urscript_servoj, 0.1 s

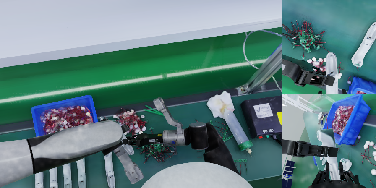R joints -2 11 -16 -106 54 63 20, 328 77 124, 16 95 -28, 45 -32 -83, 21. L joints -114 38 124 -123 1 15 -57, 353 106 145, 25 -9 -96, -37 91 -18, 46. Camera 117 62 1073, 37 -6 -93, -16 -99 0
servoj([-0.0286, 0.1911, -0.2788, -1.8581, 0.9468, 1.0933, 0.3413]) # right
rq_move(177) # right
servoj([-1.9887, 0.6697, 2.1615, -2.1401, 0.0253, 0.2684, -0.9938]) # left
rq_move(87) # left

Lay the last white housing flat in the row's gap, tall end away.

rq_move(255) # right
servoj([-1.9873, 0.6697, 2.1615, -2.1398, 0.0267, 0.2684, -0.9938]) # left
rq_move(100) # left
